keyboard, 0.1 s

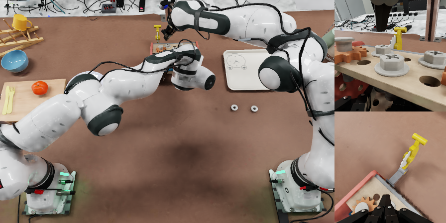R -23 867 832, -39 92 9, 69 22 69, 0. L -13 967 791, -49 44 75, 86 15 48, 32. Camera 1049, -2 90 44, 100 2 0

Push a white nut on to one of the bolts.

L> x32
